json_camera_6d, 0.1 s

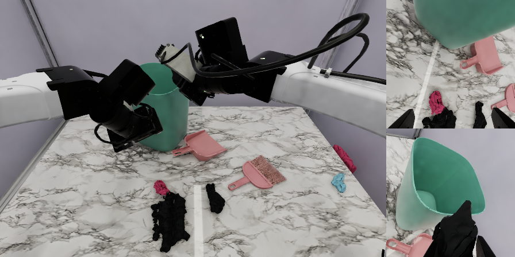R -22 -128 539, -50 -17 85, 50 -86 12, 36. L -132 21 549, 16 30 94, 90 -43 -1, 78. Camera 568, 1 -77 -64
{"right": {"position": [-0.022, -0.128, 0.539], "rotation": [-0.707, -0.488, -0.513, 0.502, -0.856, 0.122], "gripper": 0.036}, "left": {"position": [-0.132, 0.021, 0.549], "rotation": [-0.401, -0.851, 0.338, 0.903, -0.430, -0.014], "gripper": 0.078}}

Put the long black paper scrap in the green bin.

{"right": {"position": [-0.035, -0.195, 0.515], "rotation": [-0.631, -0.350, -0.692, 0.492, -0.870, -0.008], "gripper": 0.000}, "left": {"position": [-0.127, 0.062, 0.563], "rotation": [-0.459, -0.810, 0.367, 0.888, -0.433, 0.154], "gripper": 0.079}}
